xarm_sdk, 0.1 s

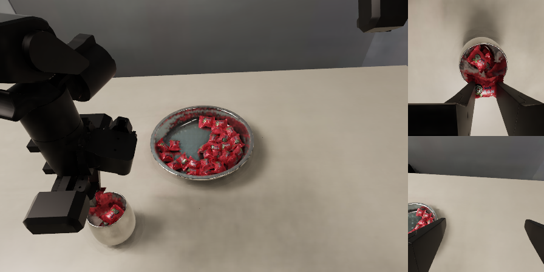R 351 -286 309, 78 0 -63, -1 -100 -1, 86. L 252 171 112, 0 0 -100, -100 8 0, 19. Camera 0 16 464, 71 -6 -70, -11 -99 -3
right.set_servo_cartesian([350.6, -285.7, 309.3, -179.2, -50.8, -1.1])
right.set_gripper_position(850)
left.set_servo_cartesian([252.0, 171.2, 112.5, 179.7, 0.2, -94.3])
left.set_gripper_position(188)

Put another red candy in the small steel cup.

right.set_servo_cartesian([350.6, -285.9, 309.5, -179.2, -50.9, -1.1])
left.set_servo_cartesian([252.0, 170.7, 107.2, 179.7, 0.2, -94.4])
left.set_gripper_position(140)
